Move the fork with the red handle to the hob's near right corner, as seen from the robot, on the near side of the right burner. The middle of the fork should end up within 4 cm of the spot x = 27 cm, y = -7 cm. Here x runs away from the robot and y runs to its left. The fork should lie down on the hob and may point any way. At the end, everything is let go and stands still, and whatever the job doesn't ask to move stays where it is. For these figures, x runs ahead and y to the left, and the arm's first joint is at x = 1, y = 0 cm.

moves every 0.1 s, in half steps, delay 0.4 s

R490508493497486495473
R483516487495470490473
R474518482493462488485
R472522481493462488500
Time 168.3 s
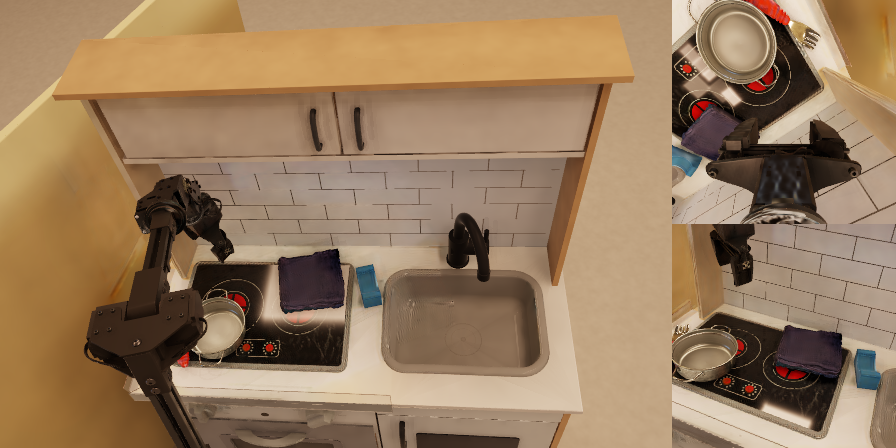C551 R432693393502598520424488564056

R474522482491464487500
R476522482491464487500
R475526480491462487500
R475526480491462487500
R474524482492462485500
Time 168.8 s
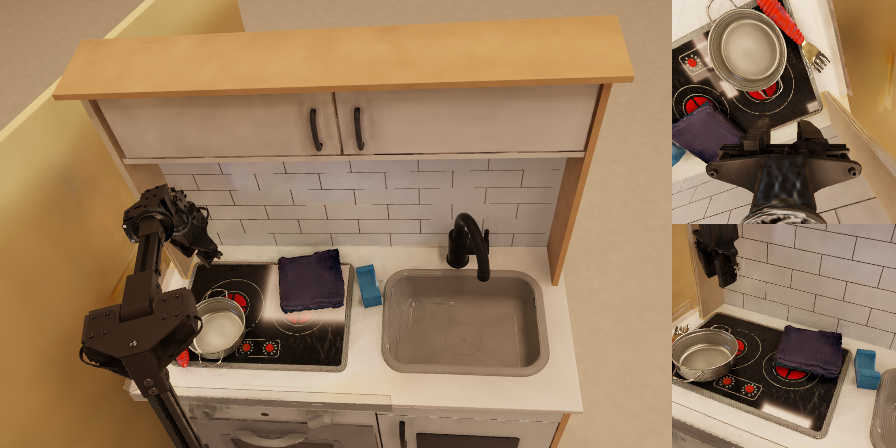C551 R427696389504599517409497542030

R476526482492462485500
R475526480491462487500
R475526480491462487500
R476526482493462488500
R476528482491462487500
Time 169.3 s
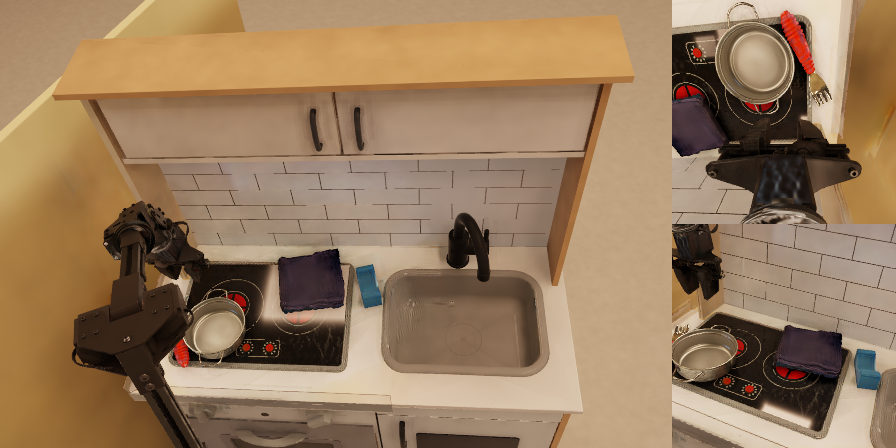C551 R421701385511599512401509511030

R485518489494476492500
R486516491496480493500
R488518492497476491500
R486518490496476493500
R492514493497484495500
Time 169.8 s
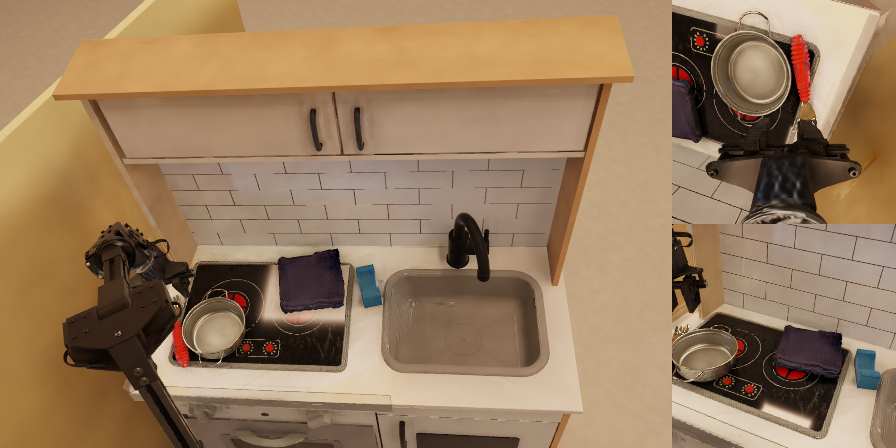C551 R415706380517598509403518482030

R495512496499490496500
R493512496499490496500
R491514495499488498500
R491514495499488498500
R492510498499492496500
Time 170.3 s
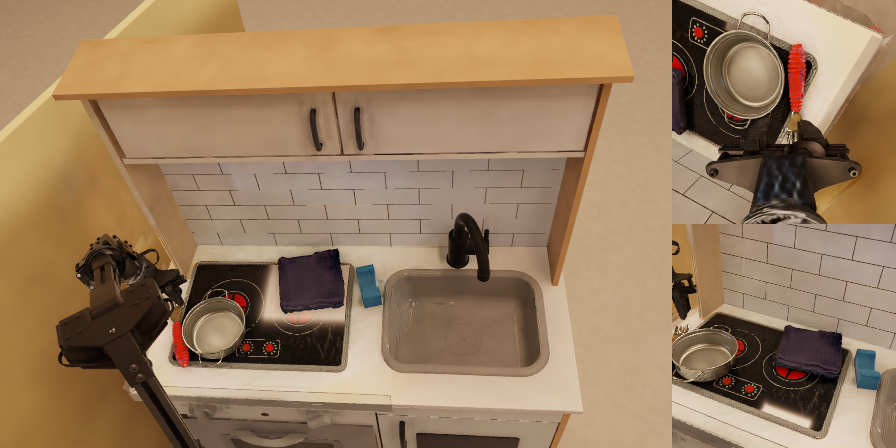C551 R413709378520598509408522469030

R496508499501494498500
R499504502
R501504502
hold
hold
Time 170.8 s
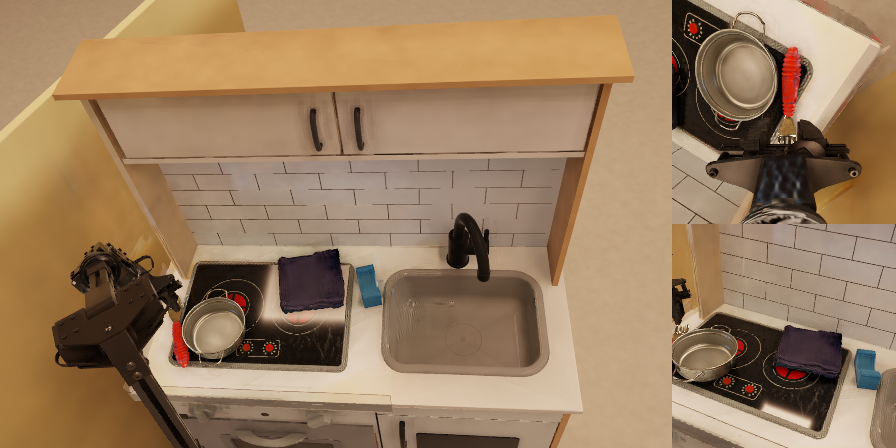C551 R411711377521597509410523463030

hold
hold
hold
hold
hold
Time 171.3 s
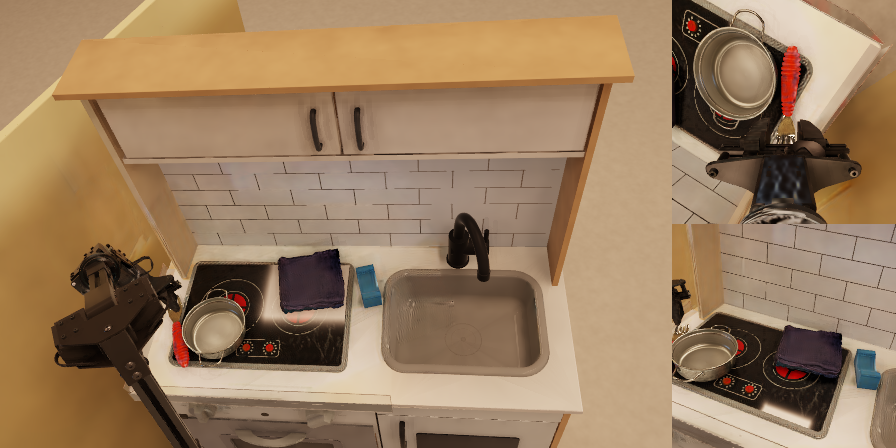C551 R411711377521597510410523463030

R504516501
R508534502
R508540500
R508536500499504498500
R506528500
R504522499
R502512501500504500470
R502504501500504500470
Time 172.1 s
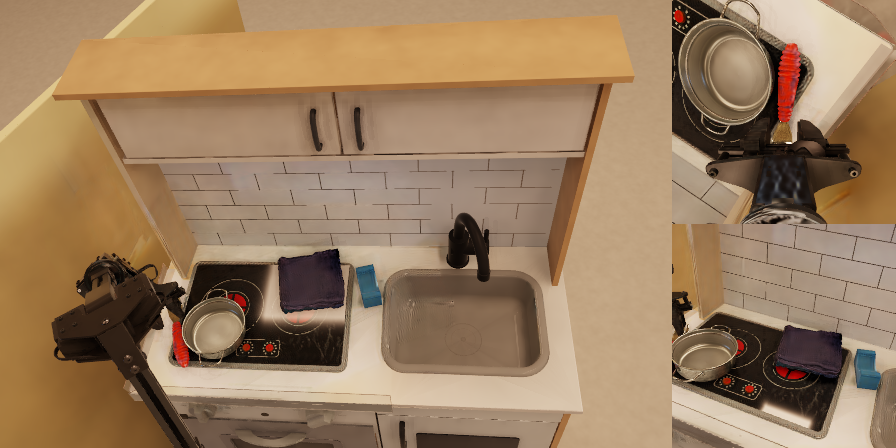C551 R411718377521597511412524459030

R502502501500504500484
R502502501499504502487
R502502499499504502487
R502502501500504500487
R499490498
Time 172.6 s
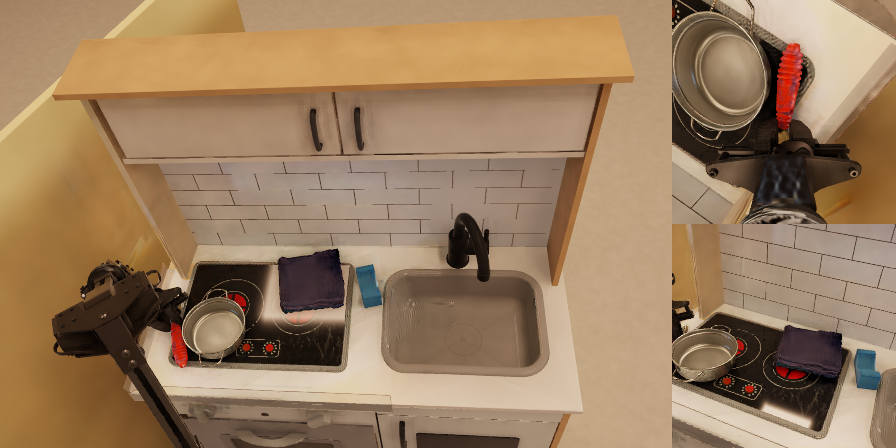C551 R411721377522597511412524459014

R493478496
R490460497
R491448495
R495438503
R500434506
R499456504
R498478506
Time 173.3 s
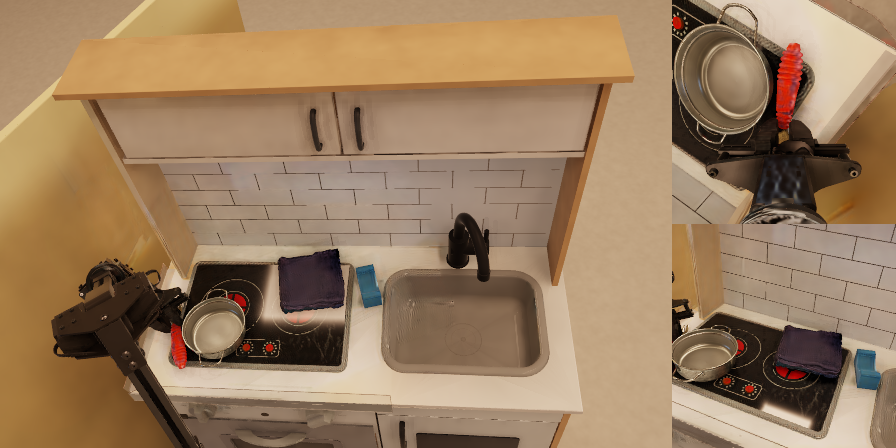C551 R412717376524597507411525461014

R499490504
R498492501
R498492499
R498492501
R499494502
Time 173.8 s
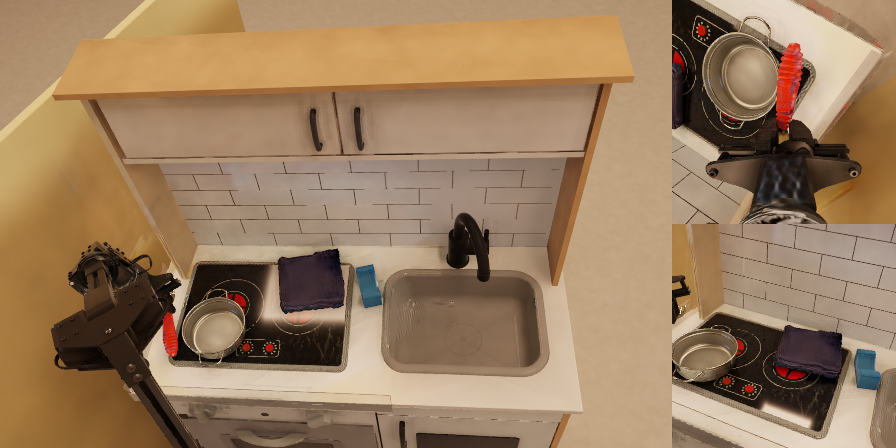C551 R412710376523597509411525462014

R500496500
hold
hold
hold
hold
R522498496499516502490
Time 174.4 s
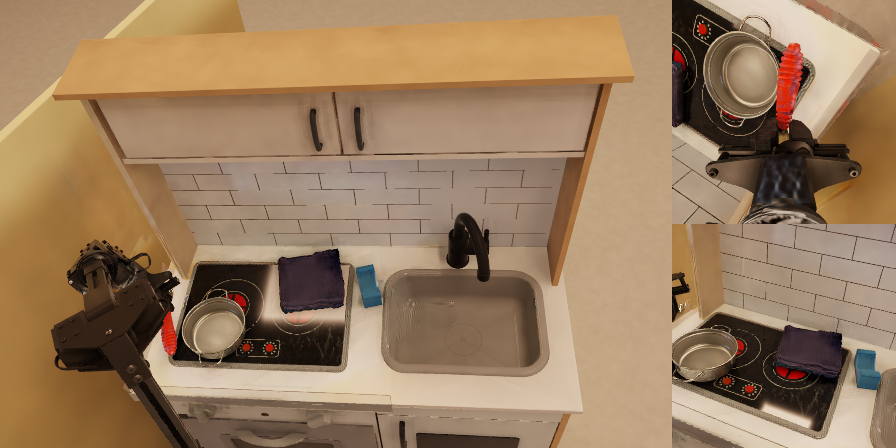C551 R412709376523597509411524461014

R544494493501532502490
R557494490503538503490
R566498491501542502490
R563500492501542502490
R563502492503542503490
R564504490503544503490
R561504492503544503490
